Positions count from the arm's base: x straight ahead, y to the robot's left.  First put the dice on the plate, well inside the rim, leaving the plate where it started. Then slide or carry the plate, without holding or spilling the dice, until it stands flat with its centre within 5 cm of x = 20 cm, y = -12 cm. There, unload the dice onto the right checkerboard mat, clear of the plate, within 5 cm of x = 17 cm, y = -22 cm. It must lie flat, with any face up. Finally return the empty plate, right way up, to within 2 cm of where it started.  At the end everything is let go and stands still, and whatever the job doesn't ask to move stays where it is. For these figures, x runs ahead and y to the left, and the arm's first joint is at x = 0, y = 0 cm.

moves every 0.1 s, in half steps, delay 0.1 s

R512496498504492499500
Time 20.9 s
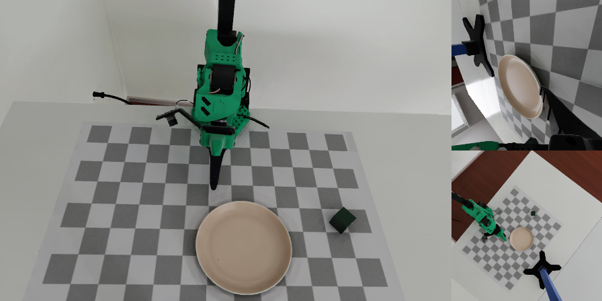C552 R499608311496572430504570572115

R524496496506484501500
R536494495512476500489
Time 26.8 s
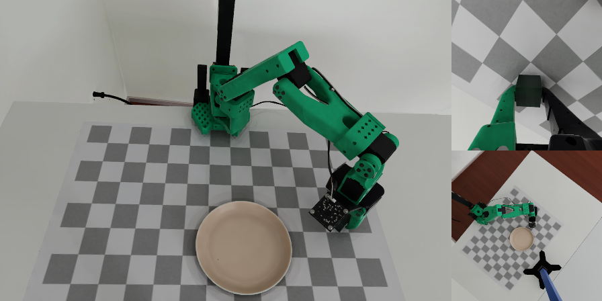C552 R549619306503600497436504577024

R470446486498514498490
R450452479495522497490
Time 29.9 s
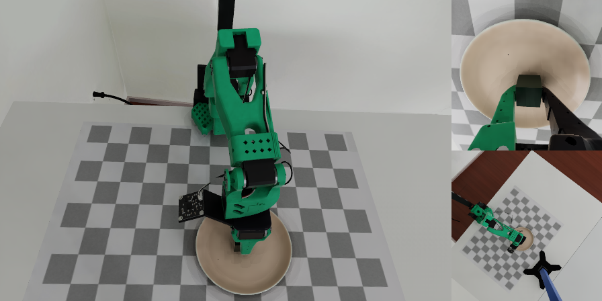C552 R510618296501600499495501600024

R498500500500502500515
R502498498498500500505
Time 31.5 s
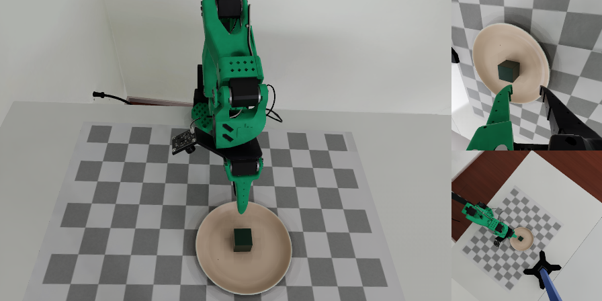C552 R508608307506594466490534593029

R499504518482494499500
R498502512486496500500
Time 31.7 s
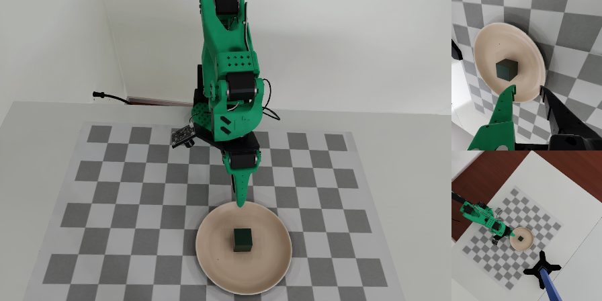C552 R508608309507591460489541591026

R499506508490498499500
R501508504490498499500
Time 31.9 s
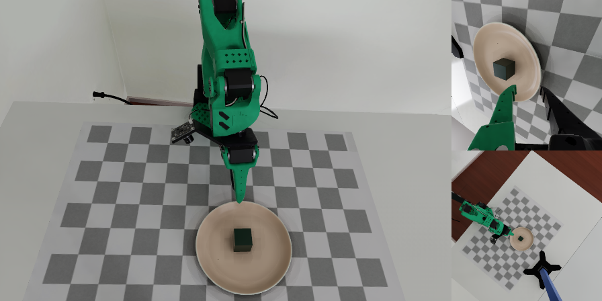C552 R508609310507590456488544589026

R501510504492498499500
R499508504490498499500
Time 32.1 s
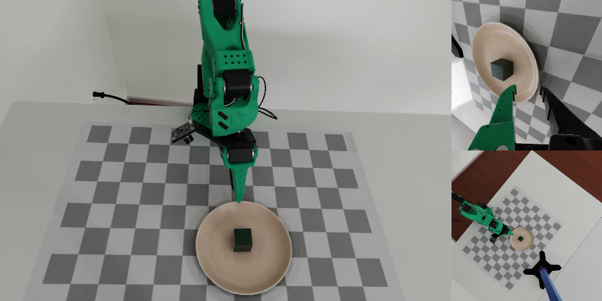C552 R508610310508589455488546588026

R498504502492498501500
R500500500
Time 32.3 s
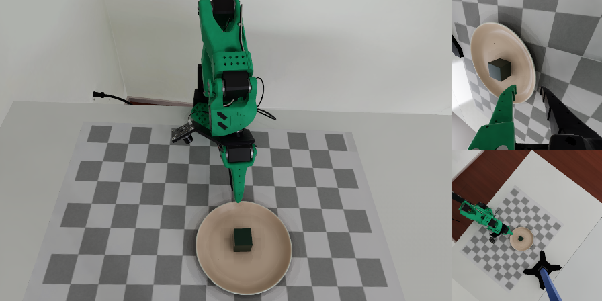C552 R508611311508587452488549587026

hold
hold
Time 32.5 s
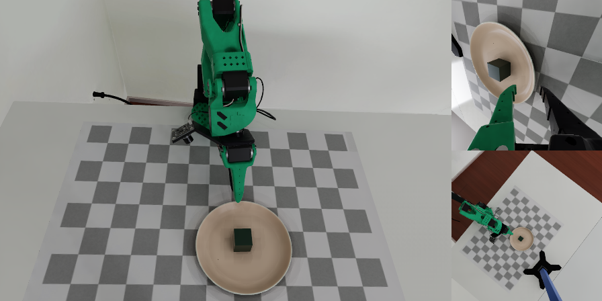C552 R508611311508587452487549586026

hold
hold
hold
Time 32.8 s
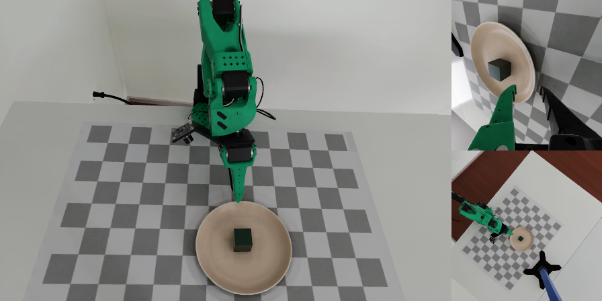C552 R508611311508587451487549586026

hold
hold
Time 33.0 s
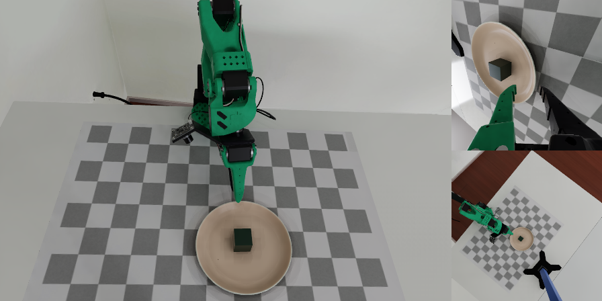C552 R508611311508587451487550586026

R501510496502500500495
R501518494502500500495
R500518502506500501500
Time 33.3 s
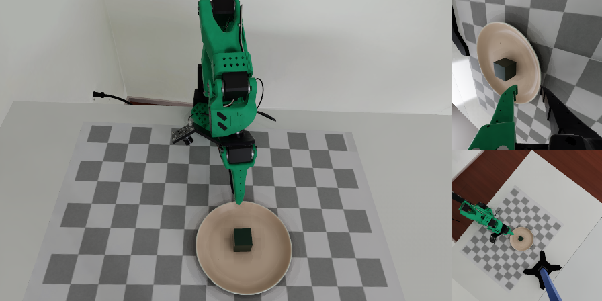C552 R508610310509585448487553584024

R500516500
R500518498
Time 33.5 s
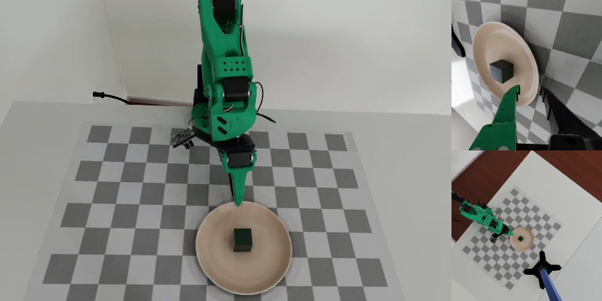C552 R508612309508586449487552585022

R500516500
R501514496
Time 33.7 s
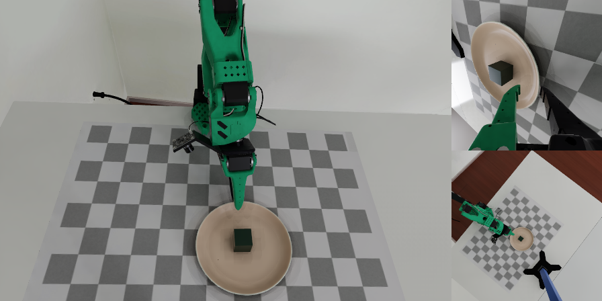C552 R508613308508585449487552584021

R501516496504500501500
R501510494
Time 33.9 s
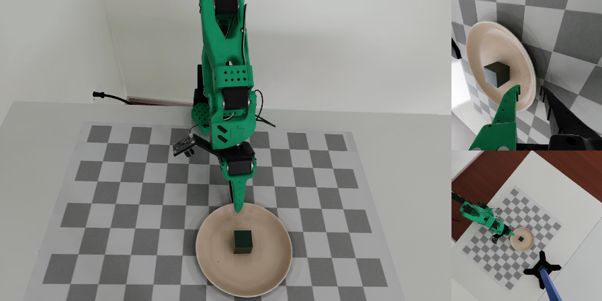C552 R508615308508586450487551585021

R500506498502500500479
R500504502502500500479
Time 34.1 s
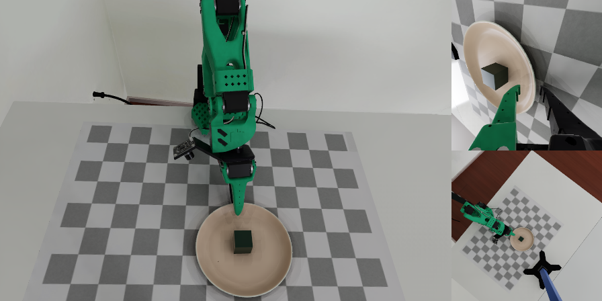C552 R508616308508586450487550585017

R500502502502500500489
hold
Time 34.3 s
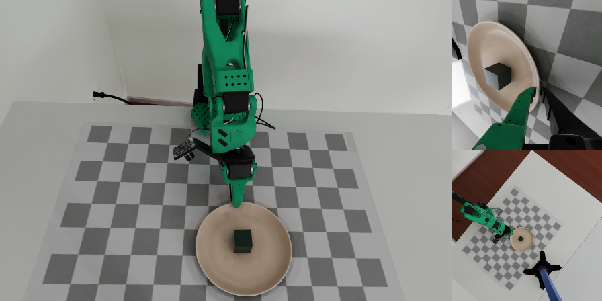C552 R508616307508586449487552585004

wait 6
R490502503502506500497
R479504507504512501497
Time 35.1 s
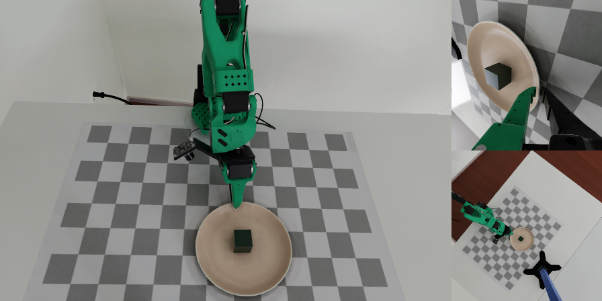C552 R508616307508586449487552585004

R462502504502524500497
R453502507502530500497
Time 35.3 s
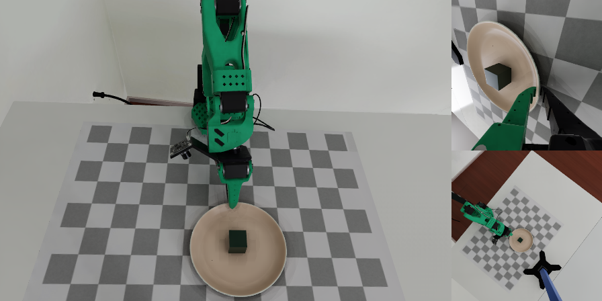C552 R506616307505586449492552585004

R449500510502532500496
R449502512502534500497
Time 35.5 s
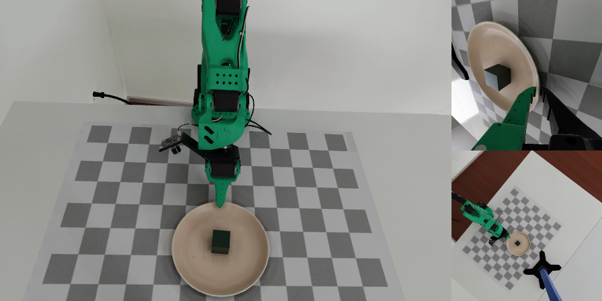C552 R502616307501586448499552586004

R449502514502534500497
R450502516502534500497
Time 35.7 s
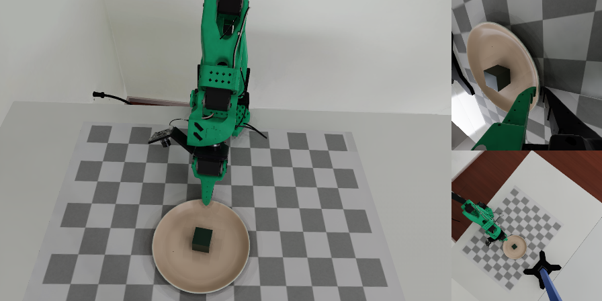C552 R495616308493586449512551585004

R450504519502534500497
R456504519502530500497
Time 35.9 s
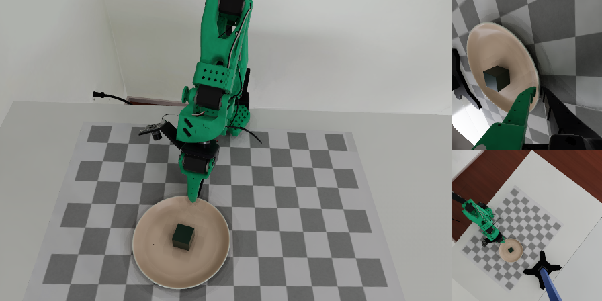C552 R490615309487586450523551583004

R472504514502520500497
R478504513502516500497
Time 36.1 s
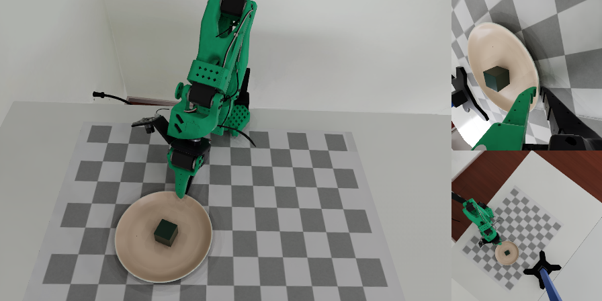C552 R485615311482586451531552580004

R478504515502516500497
R480504513502516500497
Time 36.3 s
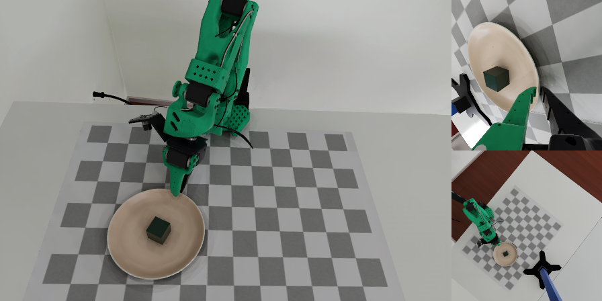C552 R484615311480585452533552579004

R484506513502514498497
R490506512502510498497
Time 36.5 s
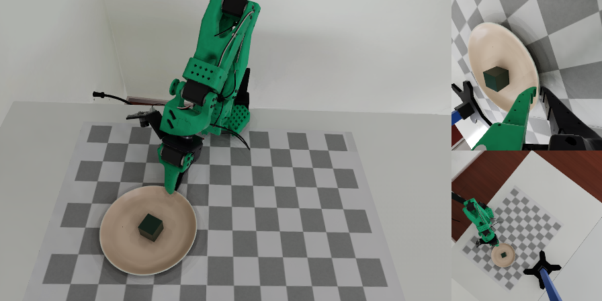C552 R481615312477585453538552576004

R489504510502510498497
R487502508502510500497
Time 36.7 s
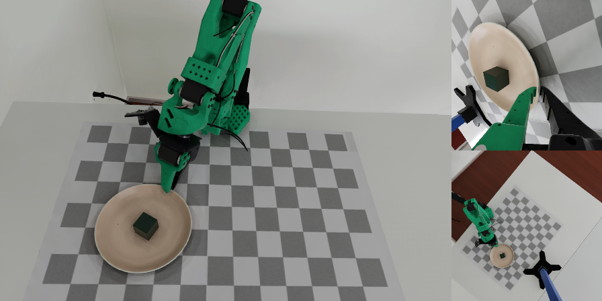C552 R480615313476585453540553575004

R485502508502510500497
R487502506500510500497
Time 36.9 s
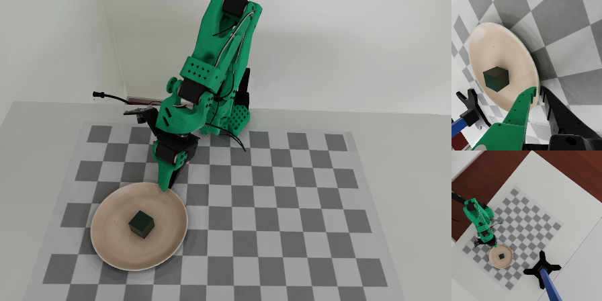C552 R478615313474585454543553574004

R493502505502506500497
R499504506
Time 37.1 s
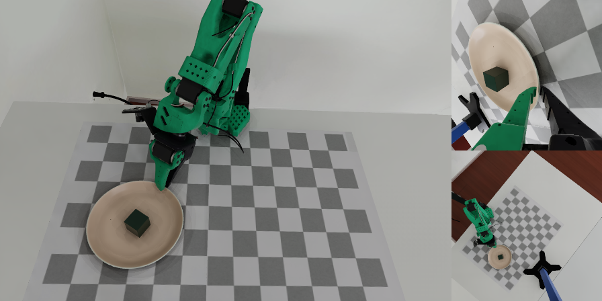C552 R477615314473585455544553573004

R499502504
R498502502
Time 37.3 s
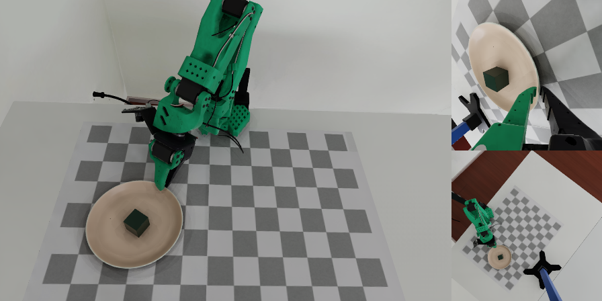C552 R477615314473585455544553572004

R499502504
R499502504
hold
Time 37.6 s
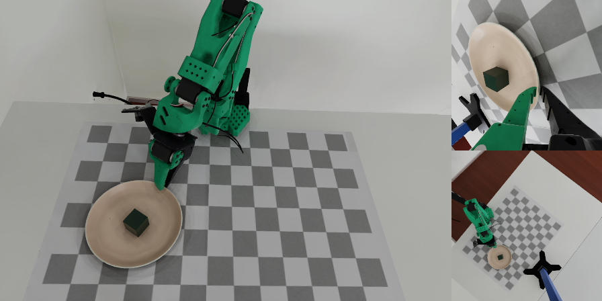C552 R477615314472585455545553572004

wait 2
R500502502500502500517
R500502502500502500517
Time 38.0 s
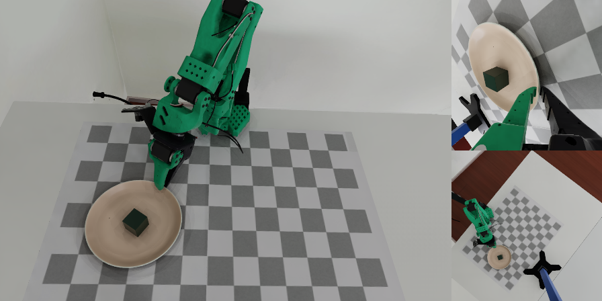C552 R477615314472585455545553572004

R502500500500500500513
hold
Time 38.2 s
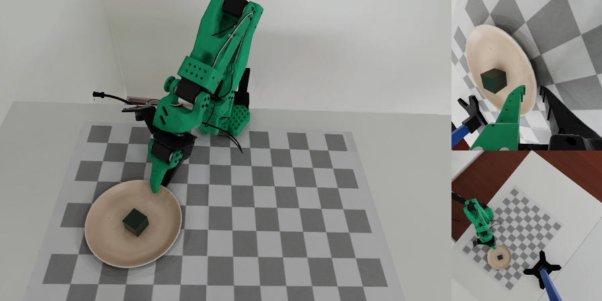C552 R477616315473586456546552572017

hold
R499498496
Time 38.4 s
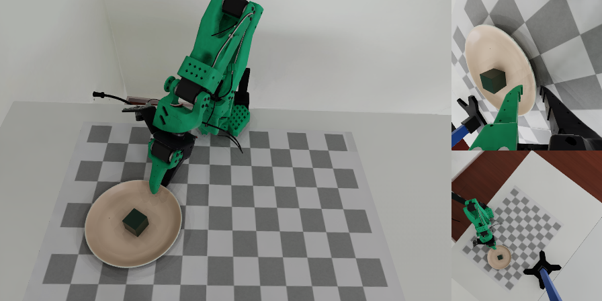C552 R477616315473586457546551572019

hold
R505482507
R511464517
R507448503505498495506
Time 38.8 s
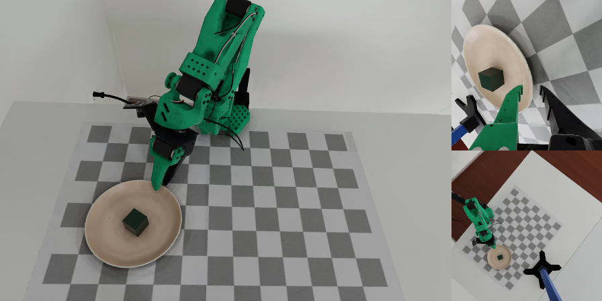C552 R478615316474587458547549573019

R503446493517496489506
R493458477522496487510
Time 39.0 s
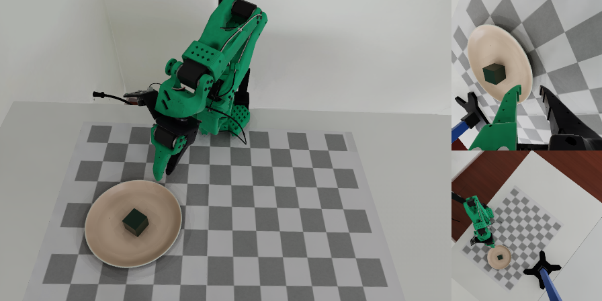C552 R479609318477590463548544576022

R487474466526496484507
R482486458526498484510
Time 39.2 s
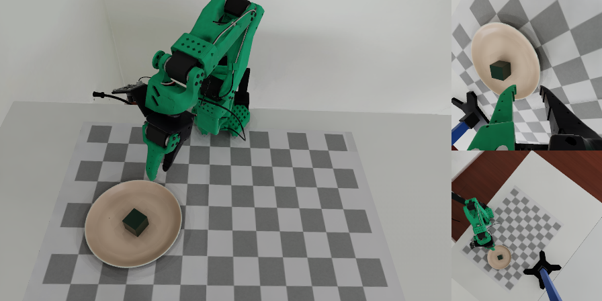C552 R478606315483594472549533580027

R479492457524502484507
R488496473513502492505
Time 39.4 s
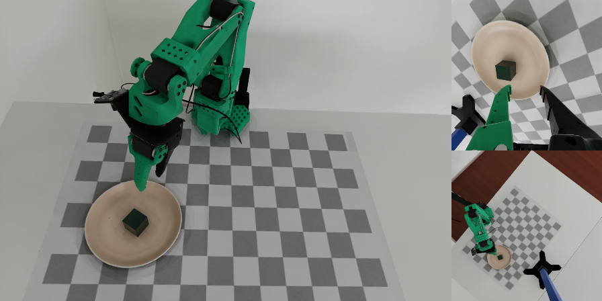C552 R476605311490598482551521584033

R489500477509500495507
R488504475515500492506
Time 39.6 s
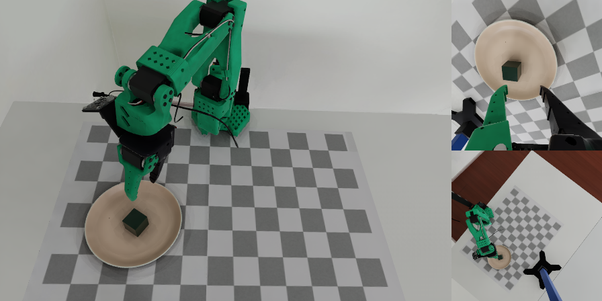C552 R475604309492598485551517584035

R488504473513500492500
R493502479509500495500
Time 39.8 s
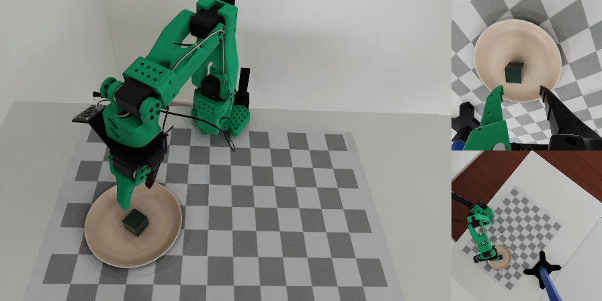C552 R473605306496600492552509585040

R496504486506500497500
R496506486504500497500
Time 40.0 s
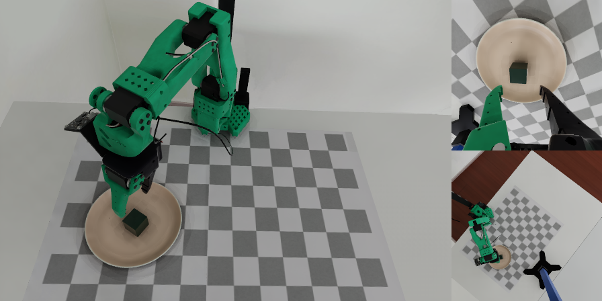C552 R473605305498600496552505585041

R496510488
R496510488504500497500
